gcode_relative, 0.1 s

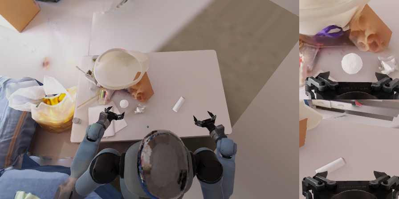R 305 -326 170, 79 21 -58, 28 -96 3, 103. L 363 258 99, 65 -30 -70, -41 -91 1, 103. Camera 43 33 1218, 33 -1 -94, -1 -100 0

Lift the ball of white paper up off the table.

T2 G91 G1 X0.9 Y-1.9 Z-2.2
